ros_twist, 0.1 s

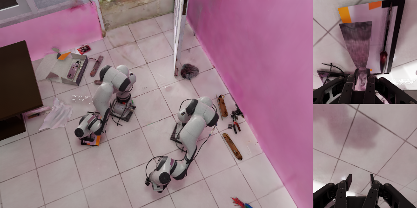R -554 -188 244, 9 33 -94, -96 27 0, 50. L -335 409 111, 48 12 -87, -20 98 2, 26. Camera -909 -379 2214, 41 17 -90, 39 -92 1

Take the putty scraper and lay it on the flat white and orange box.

right_twist: {linear: {x: 0.000, y: 0.000, z: 0.000}, angular: {x: 0.00, y: 0.00, z: 0.00}}
right_gripper: {position: 0.050}
left_twist: {linear: {x: 0.004, y: 0.001, z: -0.001}, angular: {x: 0.00, y: 0.00, z: 0.00}}
left_gripper: {position: 0.000}
